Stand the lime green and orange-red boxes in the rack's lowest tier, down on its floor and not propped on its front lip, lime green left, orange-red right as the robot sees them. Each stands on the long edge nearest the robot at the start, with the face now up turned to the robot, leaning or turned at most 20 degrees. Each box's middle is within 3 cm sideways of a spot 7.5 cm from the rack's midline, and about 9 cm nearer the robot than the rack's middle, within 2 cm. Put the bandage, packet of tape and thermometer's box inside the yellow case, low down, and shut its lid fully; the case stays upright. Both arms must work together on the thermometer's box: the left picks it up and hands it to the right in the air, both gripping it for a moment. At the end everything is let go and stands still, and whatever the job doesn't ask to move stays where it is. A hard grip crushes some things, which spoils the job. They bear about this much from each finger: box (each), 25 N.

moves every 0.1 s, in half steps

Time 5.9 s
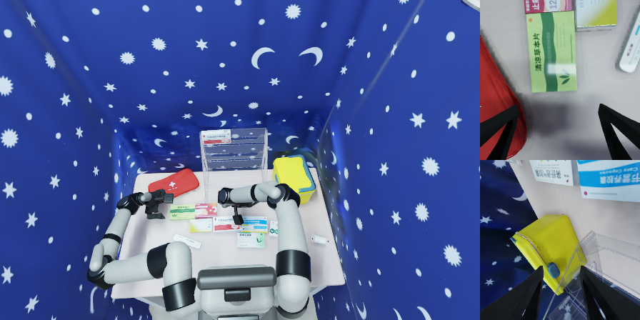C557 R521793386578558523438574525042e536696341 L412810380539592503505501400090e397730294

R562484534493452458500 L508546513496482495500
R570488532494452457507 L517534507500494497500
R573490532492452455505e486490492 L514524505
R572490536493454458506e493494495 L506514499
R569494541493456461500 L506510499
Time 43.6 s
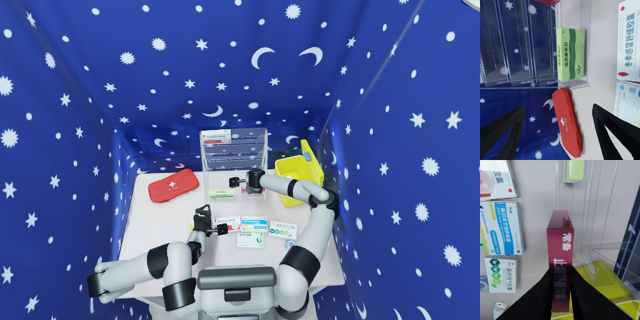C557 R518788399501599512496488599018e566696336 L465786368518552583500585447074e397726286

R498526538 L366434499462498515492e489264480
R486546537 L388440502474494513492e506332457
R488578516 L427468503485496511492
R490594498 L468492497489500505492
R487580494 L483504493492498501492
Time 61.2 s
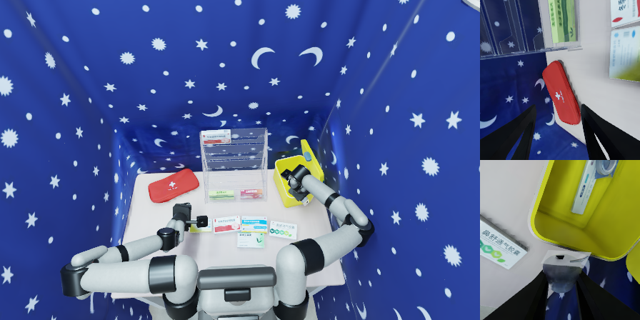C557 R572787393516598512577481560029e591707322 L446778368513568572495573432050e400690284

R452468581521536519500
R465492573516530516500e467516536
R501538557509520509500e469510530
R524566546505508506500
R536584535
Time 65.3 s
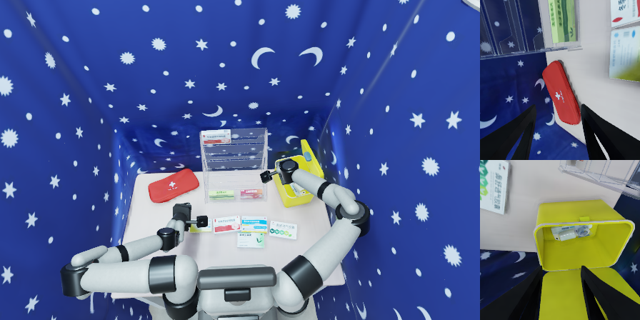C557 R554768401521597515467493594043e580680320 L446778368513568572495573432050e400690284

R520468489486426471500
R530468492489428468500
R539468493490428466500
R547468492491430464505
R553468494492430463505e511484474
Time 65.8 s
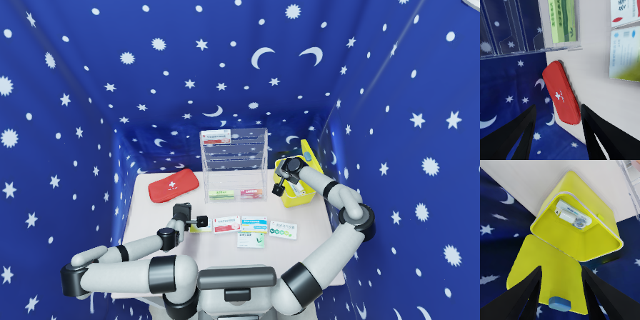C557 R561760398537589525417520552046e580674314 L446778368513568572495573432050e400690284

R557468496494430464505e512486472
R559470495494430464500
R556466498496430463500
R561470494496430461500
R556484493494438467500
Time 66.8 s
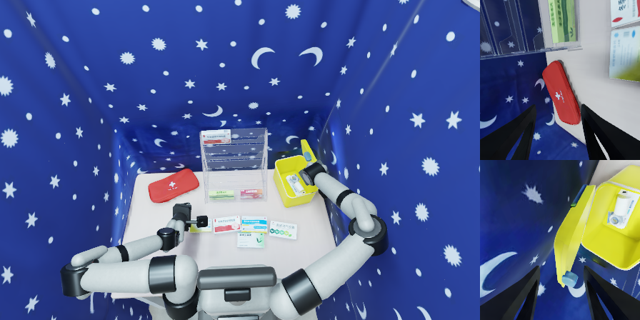C557 R585753402541571558425562478049e584671306 L446778368513568572495573432050e400690284

R502520497
R498512496
R497510493
R499508494
R499508494
R499508494
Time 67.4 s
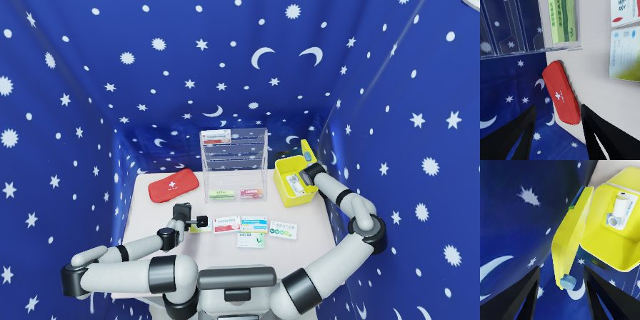C557 R585754402541571557425562477049e584672306 L446778368513568572495573432050e400690284

R501508496
R501506496
R500504497
hold
hold
R508518513
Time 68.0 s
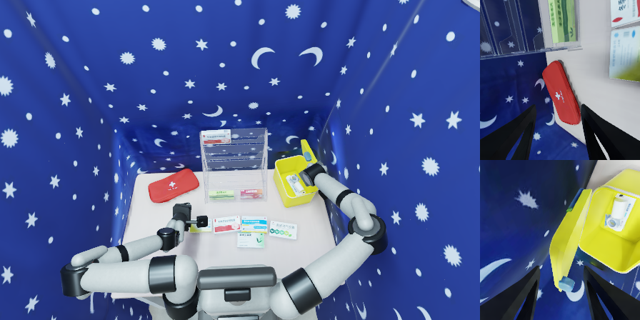C557 R585755402540572557424561476049e584672307 L446778368513568572495573432050e400690284

R516532526
R513540526
R501536520
R465526505501498496495
R438516491503500492495
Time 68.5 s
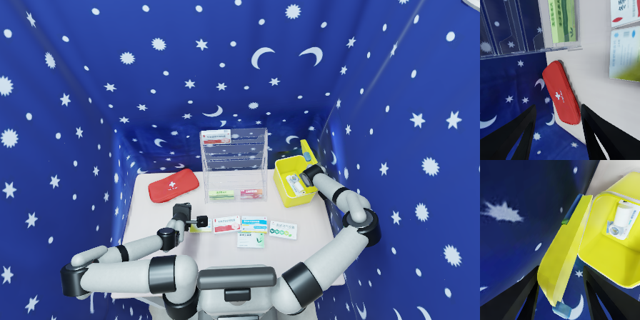C557 R586764405543571556426563477046e582676313 L446778368513568572495573432050e400690284

R421522484506498485492
R419532482508498479492
R435544484507498476500
R443562480505498479500
R454566482503500485508
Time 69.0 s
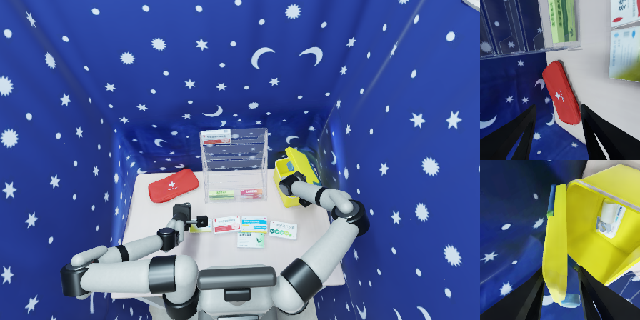C557 R570773402553559561438576481038e578680321 L446778368513568572495573432050e400690284

R462562485501500488508
R474554492501500491510
R482550495501500491506
R494542498504502491507
R497538498504500491500
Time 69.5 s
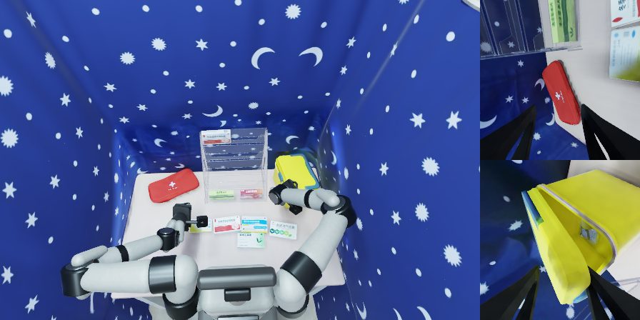C557 R564786400556555561442579481051e574689328 L446778368513568572495573432050e400690284

R491520491502500494500
R486500485
R472476470
R458458458
R460456462
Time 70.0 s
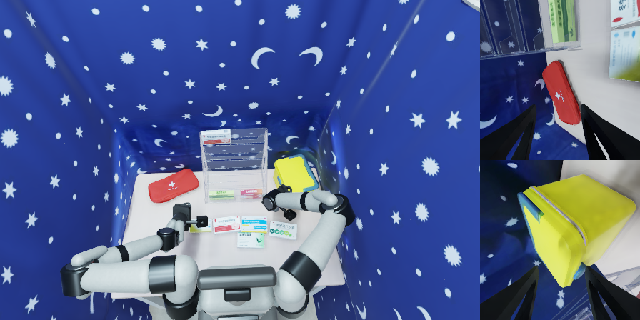C557 R556785393556555562444580480053e573688329 L446778368513568572495573432050e400690284

R476460471
R489474480
R495482487
R502490494
R506492499
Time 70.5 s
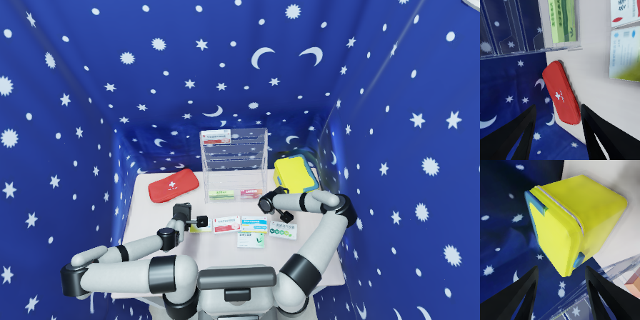C557 R552781389557554562444581481053e573685327 L446778368513568572495573432050e400690284

R506494499
R506494499
R506494499
R506494499
R504496501
hold
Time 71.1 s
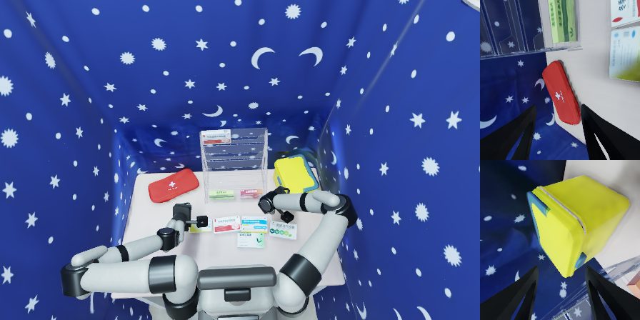C557 R553781389557553562445581481053e573685327 L446778368513568572495573432050e400690284

hold
hold
hold
hold
hold
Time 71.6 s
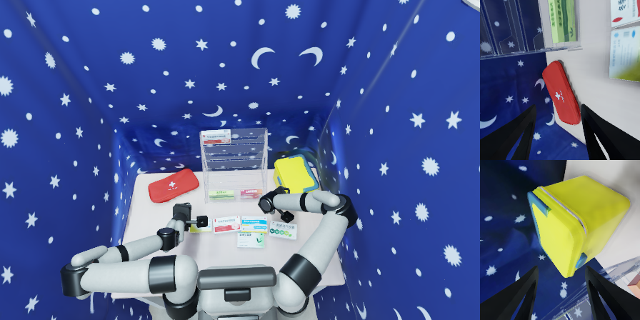C557 R553781389557553562445581482053e573685327 L446778368513568572495573432050e400690284

hold
hold
hold
hold
hold
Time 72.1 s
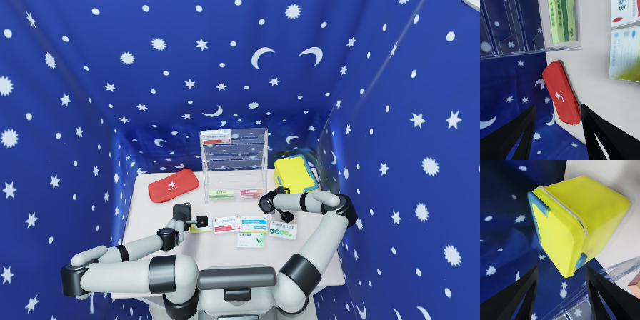C557 R553781389557553562445581482053e573685327 L446778368513568572495573432050e400690284

done
